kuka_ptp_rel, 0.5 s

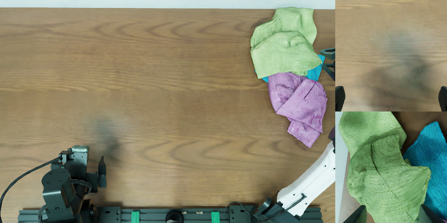R joints -38 135 113 -45 -42 27, 487 -494 96, 64 35 -68, -57 -39 -73, 49. L joints 5 -1 17 -57 7 9, 160 251 111, 78 -1 -62, -6 -100 -5, 90. Camera 20 36 908, 33 -2 -94, -1 -100 2

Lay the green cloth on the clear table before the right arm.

R: PTP_REL {A1 -0.28, A2 1.33, A3 -3.64, A4 4.65, A5 -0.07, A6 -0.33}
R: GRIP(47.7)
